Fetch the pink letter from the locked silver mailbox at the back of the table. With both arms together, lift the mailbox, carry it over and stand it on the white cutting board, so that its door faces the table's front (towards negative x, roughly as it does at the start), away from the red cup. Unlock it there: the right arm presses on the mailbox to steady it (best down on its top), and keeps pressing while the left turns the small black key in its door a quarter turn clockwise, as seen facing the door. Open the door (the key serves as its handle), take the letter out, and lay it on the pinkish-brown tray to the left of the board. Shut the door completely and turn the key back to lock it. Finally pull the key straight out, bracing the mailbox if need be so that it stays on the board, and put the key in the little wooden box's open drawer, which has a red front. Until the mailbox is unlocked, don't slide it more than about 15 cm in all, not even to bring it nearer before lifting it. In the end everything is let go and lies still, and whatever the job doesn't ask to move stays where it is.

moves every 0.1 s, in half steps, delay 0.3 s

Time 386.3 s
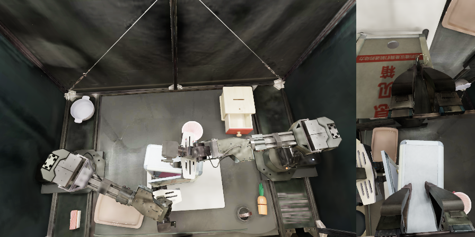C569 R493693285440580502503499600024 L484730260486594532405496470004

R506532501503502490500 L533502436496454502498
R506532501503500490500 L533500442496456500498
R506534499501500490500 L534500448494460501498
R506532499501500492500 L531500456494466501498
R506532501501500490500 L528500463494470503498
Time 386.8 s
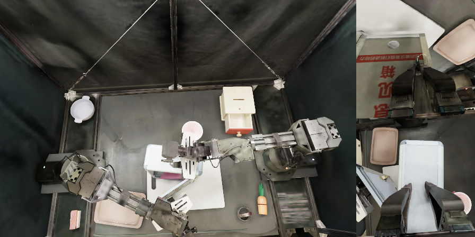C569 R493693285440580503503499600024 L491730248475594524423496436004

R506532501501500492500 L521500469494478503498
R506532501503500490500 L515500474494482501498
R506532501503500490500 L508500479496492500498
R506532501503500492500 L502498486
R506532501503500490500 L498500486496502500521
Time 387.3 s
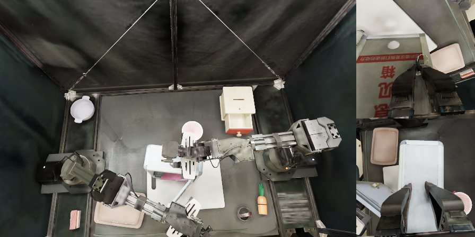C569 R493693285440580502503500600024 L497730243470594518439496421004

R506532503503500490500 L497500488496502500521
R506532499501500492500 L497498488496502500514
R506532499501500492500 L497492490
R506532499501500492500 L497492492
R506534499501500490500 L499492494
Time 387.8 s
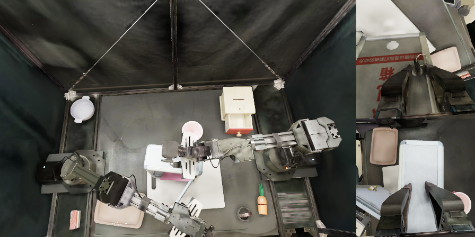C569 R493693285440580503503499600024 L498731243469594517439495421024

R506534499501500490500 L498492496
R506532501501500490500 L498492496
R506532499501500492500 L498492498
R506532501501500492500 L498492498
R506532501501500490500 L498492498
R506532501501500490500 L498494498
R506532501501500490500
R506532501503500490500
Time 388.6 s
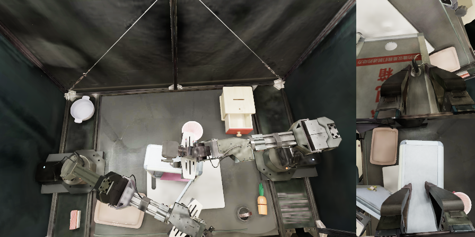C569 R493693285440580502503500600024 L497731242469594516439494421024

R506530499501500492500
R506532501503500490500
R506532501503500490500
R506530501501500492500
R506532501501500490500
R504532502503500490500
R506530499501500492500
R506532501503500490500
R506530499501500492500
R506530501501500492500
R506530499501500492500
R506532501503500490500
R506532501503500490500
R506532501501500492500
R506532501501500490500
R506532499503500490500
R506530499503500492500
R506532501503500490500
R506532499501500492500
R506532499501500490500
R506530499501500492500
R506530501501500492500
R506532501501500490500
R506532501503500490500
R506530501501500492500
R506532501501500490500
R506532501503500490500
R506530501501500492500
R506532501503500490500
R506532501503500490500
R506532501501500492500
R506532501501500490500
R504532502503500490500
R506530501501500492500
R506532501503500490500
R506532501503500490500
R506532501501500490500
R506532499501500490500
R506532501503500490500
R506532501503500490500
R506532501501500490500
R506534501501500490500
R506532499503500490500
R506532501503500490500
R506534501501500490500
R506534501501500490500
R506532501503500490500
R506530501501500492500
R506530501501500492500
R506530501501500492500
R504532502503500490500 L490490481504504496500
R506532499503500490500 L479480460505508491500
R506530501501500492500 L462466434509514487500
R506532499501500492500 L447454410510520483500
R506532501503500490500 L422442382514526478500
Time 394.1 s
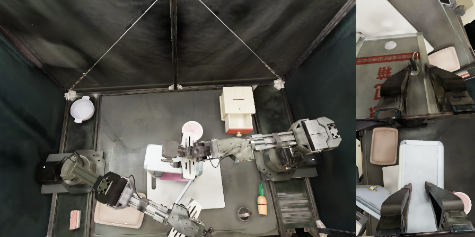C569 R493693285440580502503500600024 L497729241473594519439498421024

R508532503503500490500 L404440368517530474500
R508532503503500490500 L400450403534514462500
R508530501503500490500 L405456445548494448500
R508534503503500490500 L444484505558470441505
R508532501503500490500 L478506549563454436505
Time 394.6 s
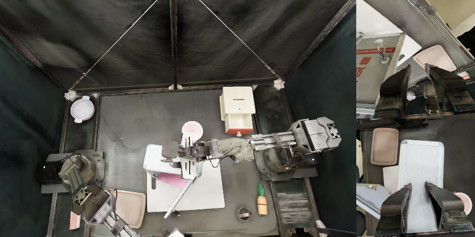C569 R492693285439580502503500600024 L480719219493594534430519432024

R506532501503500490500 L512526585561444433505
R506534501503500490500 L528530601558442431500
R508532501503500490500 L531534607551446424500
R508532501503500490500 L531540611547452420500
R508532501503500490500 L524542606532466416500
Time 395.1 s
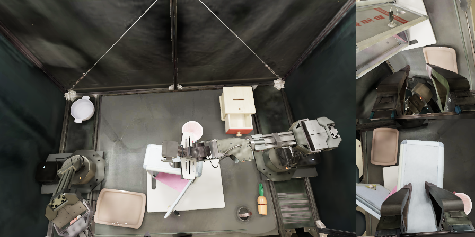C569 R492693285439580502503500600024 L473719227515568572478573436031

R508532501503500490500 L515540597520480413500
R508532501503500490500 L506532584504496415500
R508532501503500490500 L501528576495508420500
R508532501503500490500 L504524570492514428500
R508532501503500490500 L506526566493516436500
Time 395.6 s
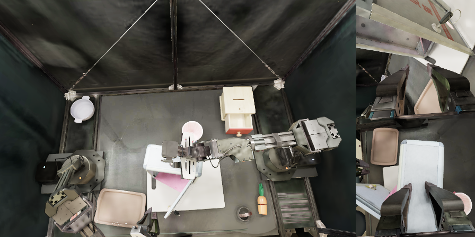C569 R492693285439580502503500600024 L475728249532537587551570451031

R508532501503500490500 L511526561494516446500
R508532501503500490500 L515526561496516452500
R508532501503500490500 L514526555500514462500
R508532501503500490500 L514524555500512468500
R508532501503500490500 L514522547501510476500
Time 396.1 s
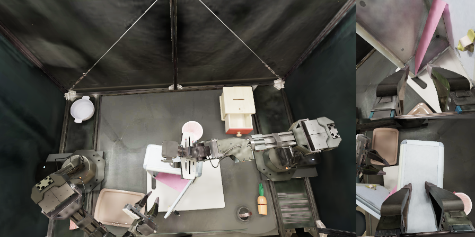C569 R492693285439580502503500600024 L477732262557524579571534438031

R508532501503500490500 L509520541500510482500
R508532501503500490500 L505514528503506492500
R506530501503500490500 L502510520
R508532501503500490500 L502508514506498501500
R508532501503500490500 L501508512506498501500
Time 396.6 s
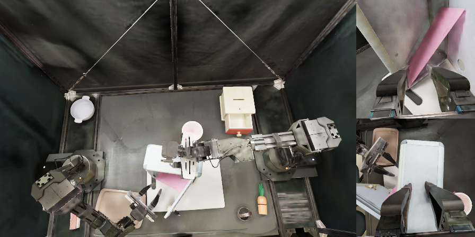C569 R492693285439580502503500600024 L478735268566517574571519432031

R508532501503500490500 L501508512506498501500
R508532501503500490500 L501508512506498503500
R508532501503500490500 L501508512
R508532501503500490500 L499508508
R508532501503500490500 L498506504
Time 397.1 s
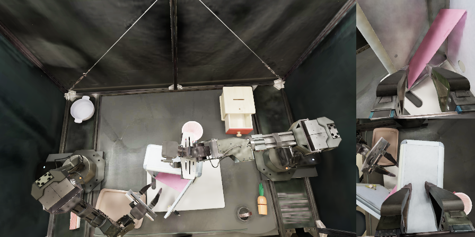C569 R492693285439580502503500600024 L479735269566516574571519432031

R508532501503500490500
R508532501503500490500
R508532501503500490500
R508532501503500490500
R508532501503500490500
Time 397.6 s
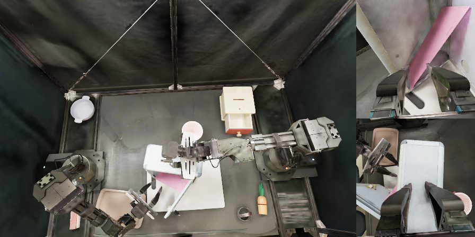C569 R492693285439580502503500600024 L479736270565515574571522433033

R508532501503500490500 L502504496509504507509
R508532501503500490500 L503510494518506514509
R508532501503500490500 L513520490533510524505
R508532501503500490500 L521524488544514531500
R508532501503500490500 L534522500544514531500
R508532501503500490500 L546516519537512526500
R508532501503500490500 L545510527522506516494
R508532501503500490500 L537504528509504505494
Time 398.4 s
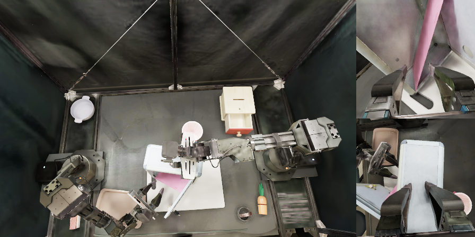C569 R492693285439580502503500600024 L482740269569509572558553438039

R508532501503500490500 L523498511500502500464
R508532501503500490500 L512500501498502498467
R508532501503500490500 L505498493498502498482
R508532501503500490500 L505498493
R508532501503500490500 L503498494
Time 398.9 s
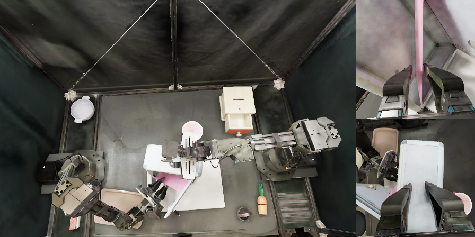C569 R492693285439580502503500600024 L488742274571507571551564443001

R508532501503500490500 L504498496
R508532501503500490500 L504490498495500493500
R508532501503500490500 L504484498492500487500
R508532501503500490500 L506470499489502475500
R508532501503500490500 L506458503484502468500
R508532501503500490500 L503456508477502462500
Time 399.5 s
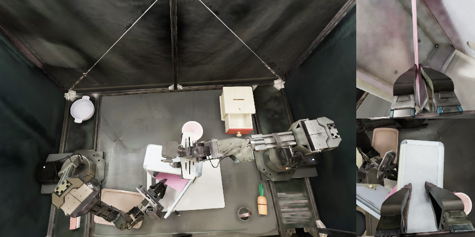C569 R492693285439580502503500600024 L488742274571506570552562441001

R508532501503500490500 L499460512473502461500
R508532501503500490500 L495466513469500457500
R508532501503500490500 L493472511465500458500
R508532501503500490500 L481474494467508460500
R508532501503500490500 L469476477471514461500
